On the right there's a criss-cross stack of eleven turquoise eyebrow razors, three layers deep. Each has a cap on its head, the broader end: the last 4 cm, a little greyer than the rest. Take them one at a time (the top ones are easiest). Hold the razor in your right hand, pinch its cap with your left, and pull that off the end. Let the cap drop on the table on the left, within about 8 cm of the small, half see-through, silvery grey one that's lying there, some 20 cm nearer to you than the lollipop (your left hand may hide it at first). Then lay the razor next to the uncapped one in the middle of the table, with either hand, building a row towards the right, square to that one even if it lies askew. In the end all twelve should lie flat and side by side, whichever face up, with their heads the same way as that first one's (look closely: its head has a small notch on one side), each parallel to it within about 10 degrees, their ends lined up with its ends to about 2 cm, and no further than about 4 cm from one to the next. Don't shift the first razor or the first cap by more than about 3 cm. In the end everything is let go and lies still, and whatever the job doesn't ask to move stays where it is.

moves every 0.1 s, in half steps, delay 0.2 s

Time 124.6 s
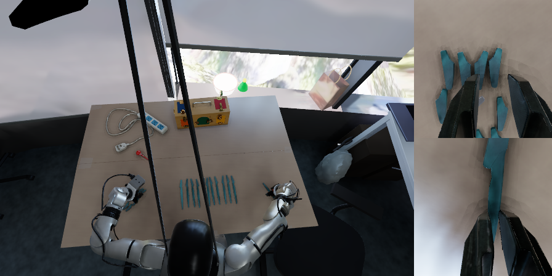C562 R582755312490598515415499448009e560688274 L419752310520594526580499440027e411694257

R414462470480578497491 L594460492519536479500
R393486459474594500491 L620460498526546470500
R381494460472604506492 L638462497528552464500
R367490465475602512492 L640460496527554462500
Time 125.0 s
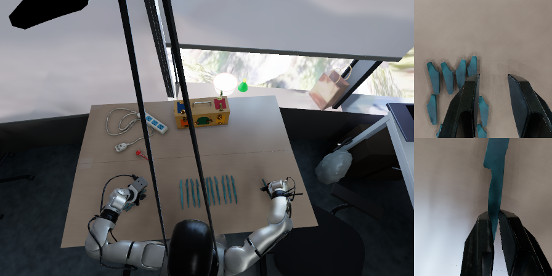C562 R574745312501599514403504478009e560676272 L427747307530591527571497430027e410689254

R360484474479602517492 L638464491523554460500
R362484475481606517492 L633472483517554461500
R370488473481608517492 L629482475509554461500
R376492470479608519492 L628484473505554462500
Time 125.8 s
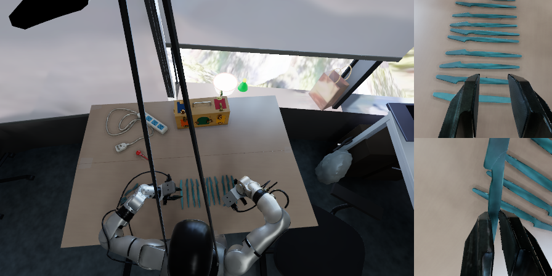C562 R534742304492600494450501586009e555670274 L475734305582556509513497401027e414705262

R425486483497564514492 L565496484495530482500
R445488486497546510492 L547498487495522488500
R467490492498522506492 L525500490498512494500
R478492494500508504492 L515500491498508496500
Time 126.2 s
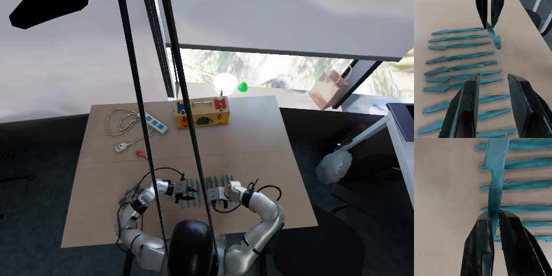C562 R519741301483598498497502600009e552669277 L489733303590543490492495400027e421713271

R486492497 L511498491
R486492497 L511498491
R488492499 L511496491
R488492499 L509496491
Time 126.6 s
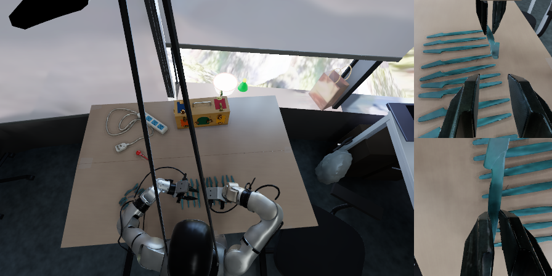C562 R517741300482598499505502600009e551669278 L491733303590542488489494401027e423714272

R490494501 L508496493
R494496500 L506498496
L504498498
hold
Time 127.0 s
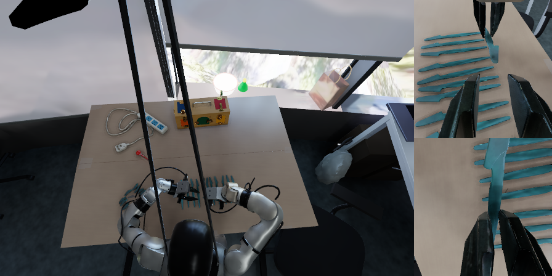C562 R516740300481598499504502600009e551669278 L492733302590541486488494401027e423714272

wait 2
L510502497500502502500
L520506495500502506500
L530512494499504510500
L534518494499504512500
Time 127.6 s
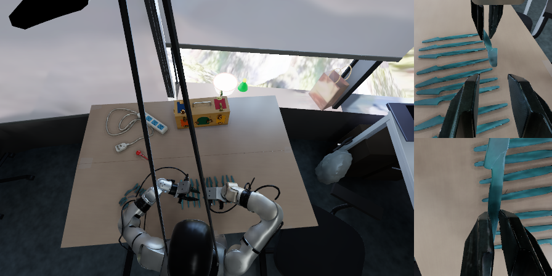C562 R515740300481598499504502600009e551669278 L494732301590542484485494401027e425714273

L532518496499502508500
L524520496
L516514499
L510510499
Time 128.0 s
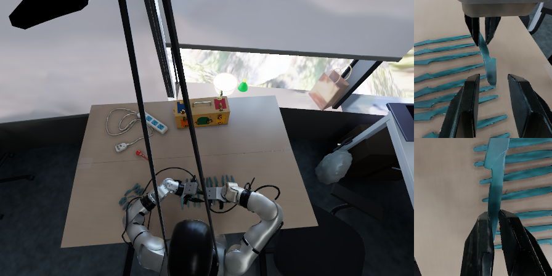C562 R515740300481598499504502600009e551669278 L499734300587545481483492402027e428715276

L506506502502500502473
L502504502502500502473
L500502502500500502486
L500502500500500500491
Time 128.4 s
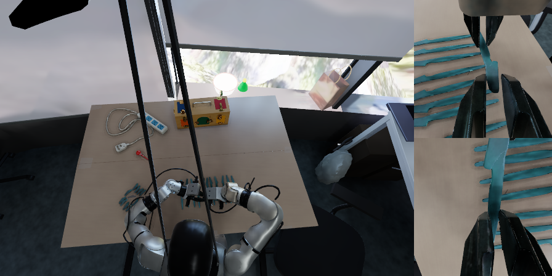C562 R515740300481598499504502600009e551669278 L501736300587546483484493402010e429716277

L500502500500500500491
L500502500500500500491
L494500500
L488496501
L470486502
L454476503
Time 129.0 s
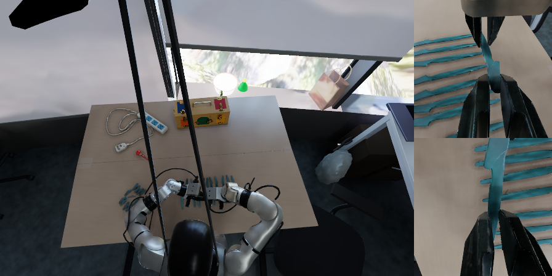C562 R515740300480598499503502600009e551669278 L501736300587546482484493402010e428715276

R506502500 L446468506
R508502499 L444466506
R512502503496510500492 L452468505
R517502507492520503492 L458470505
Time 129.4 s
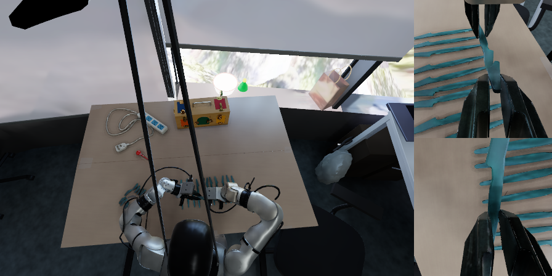C562 R515740300480598499504502600009e551669278 L493733300586547482484492402010e424712275

R537504515484548507492 L435480510502488500491
R556506520477568510492 L405488517502476504491
R572506529473588516492 L375502521505462508491
R578504533471598520492 L363506525509454507491
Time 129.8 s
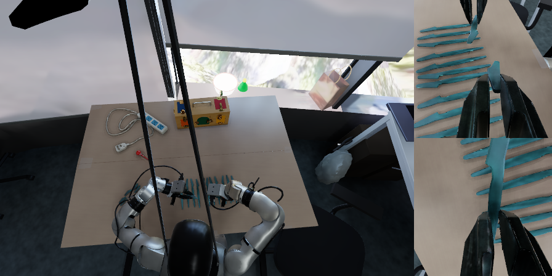C562 R520740303479598499522506597009e552670277 L483730301586548485487491401010e419708270

R583504536474606526492 L356510530511448509491
R583502538478608530492 L354508538513446511491
R577516539484604531492 L352508540511444513491
R569528541490600533492 L348510540509444515491e494492464
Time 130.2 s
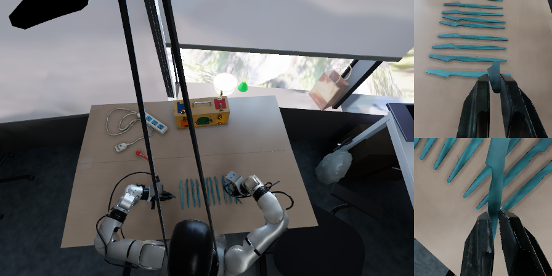C562 R535742308468595500571524566009e557674274 L458736302583555507516489402010e411701256

R536542534498568522492e514560499 L344512541507442516491e498506476
R508548530503536514492e504558504 L340516537505442518491
R487536521504512506492 L338524529497442518491
R491524521506504502492 L337530523495442516491
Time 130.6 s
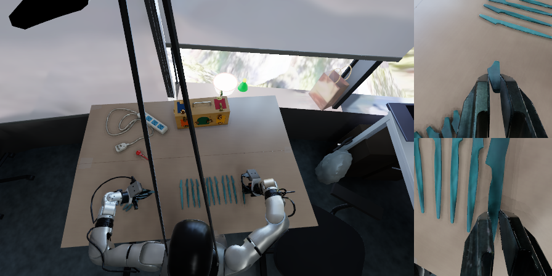C562 R545749313457590512589540520009e560682274 L432740308571561535548494413010e410700250

R497514512 L353536518493448515491
R499508508 L366550505487452513491
R500502506 L409552494487470511491
R500502504e506514494 L443556482487482509491
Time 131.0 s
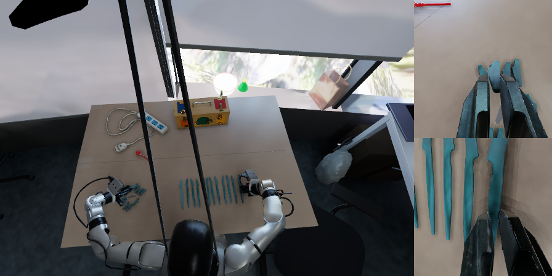C562 R544754315456589514589541518009e559688275 L407743315552565555573499432010e412703254

Re506514494 L470540476488494507491
L481522479492496507491
L485510483492498507491
L489504489496498504491
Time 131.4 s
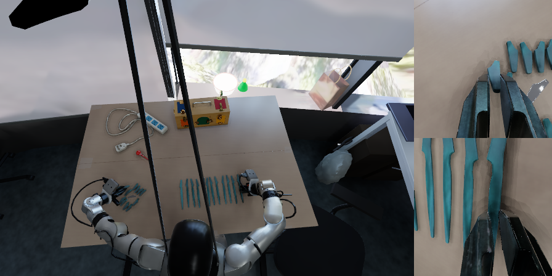C562 R543754315456589515589541518009e560689274 L400750315545568558580498440010e415707263

L492498495
L490498495
L492494499
L492496499
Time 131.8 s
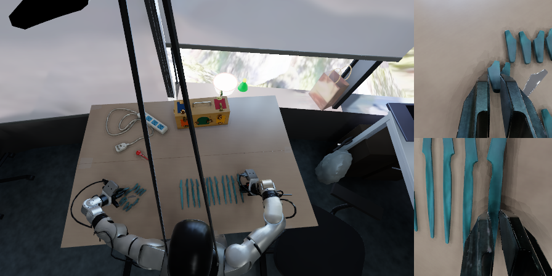C562 R543754316456588516589541519009e560689274 L399752313545570556580498439010e415707263

L496500498
hold
hold
hold
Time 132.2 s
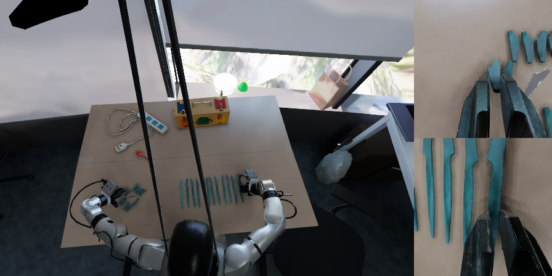C562 R543754315456588516589541518009e560689274 L399751313544570557580498440010e415707263

R500498500500500500514 L500500498498500500519
R500498500500500500510 L500500500498500500519
R500498500500500500506 L500500500500500500514
R498496500
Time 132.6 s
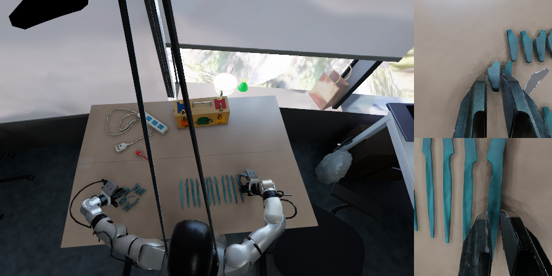C562 R544754315456588516589541518015e560689274 L399751313544570556580498440019e415707262

R498484500 L489486489
R498472500 L481472479
R520448497506500504500 L461444461
R542432493511504509500 L452424447502498502500
